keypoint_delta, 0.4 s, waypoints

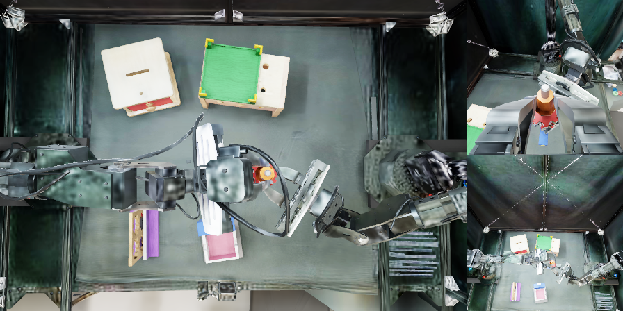R 61 607 0, -87 3 50, -50 0 -87, 17. L 58 498 -1, 86 50 7, 9 -2 -100, 20. Camera 884, 2 100 6, 100 -2 0

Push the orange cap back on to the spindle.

R500500500491499485508499514 L502520498495506522498505483
